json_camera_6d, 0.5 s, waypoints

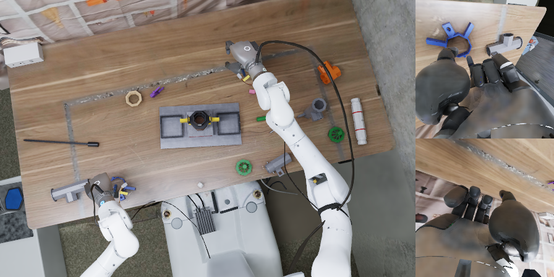R 74 -290 1270, -27 -5 96, -10 100 2, 25, tips -47 -141 238, -46 -176 237, -11 -127 172, 11 -127 167, 23 -134 139. L -351 181 1300, -9 41 91, -80 -58 18, 25, tips -71 147 219, -70 181 221, -32 148 127, -13 151 125, 2 166 111. Camera 1384, 0 -16 -99
{"right": {"position": [0.074, -0.290, 1.270], "rotation": [0.957, 0.087, 0.277, -0.096, 0.995, 0.021], "gripper": 0.025, "thumb": [-0.047, -0.141, 0.238], "index": [-0.046, -0.176, 0.237], "middle": [-0.011, -0.127, 0.172], "ring": [0.011, -0.127, 0.167], "little": [0.023, -0.134, 0.139]}, "left": {"position": [-0.351, 0.181, 1.300], "rotation": [-0.596, 0.709, -0.377, -0.798, -0.577, 0.175], "gripper": 0.025, "thumb": [-0.071, 0.147, 0.219], "index": [-0.070, 0.181, 0.221], "middle": [-0.032, 0.148, 0.127], "ring": [-0.013, 0.151, 0.125], "little": [0.002, 0.166, 0.111]}}

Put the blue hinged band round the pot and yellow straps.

{"right": {"position": [0.074, -0.290, 1.270], "rotation": [0.957, 0.087, 0.277, -0.096, 0.995, 0.020], "gripper": 0.027, "thumb": [-0.047, -0.142, 0.238], "index": [-0.046, -0.176, 0.237], "middle": [-0.011, -0.127, 0.172], "ring": [0.011, -0.127, 0.167], "little": [0.023, -0.134, 0.139]}, "left": {"position": [-0.371, 0.214, 1.310], "rotation": [-0.493, 0.780, -0.385, -0.861, -0.502, 0.086], "gripper": 0.027, "thumb": [-0.071, 0.147, 0.219], "index": [-0.070, 0.181, 0.221], "middle": [-0.032, 0.148, 0.127], "ring": [-0.013, 0.151, 0.125], "little": [0.002, 0.166, 0.111]}}
